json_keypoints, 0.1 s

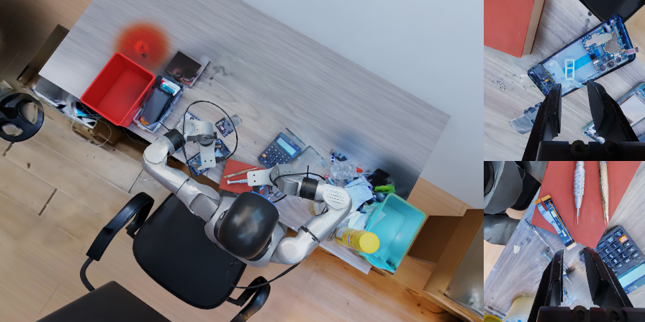R 173 11 99, -12 16 -98, 81 59 0, 21. L 161 245 65, -15 -10 -98, -60 80 2, 26. Camera 40 35 1218, 13 8 -99, 52 -86 0
{"right": {"points": [187.9, -8.4, 216.8, 156.6, -0.6, 99.5, 189.5, 23.3, 99.3]}, "left": {"points": [179.1, 256.8, 183.0, 147.0, 263.5, 65.3, 174.5, 227.1, 64.6]}}

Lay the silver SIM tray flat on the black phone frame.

{"right": {"points": [187.8, -8.3, 216.8, 156.4, -0.6, 99.4, 189.4, 23.5, 99.3]}, "left": {"points": [181.0, 256.8, 186.0, 148.9, 262.8, 68.1, 177.5, 225.4, 67.8]}}
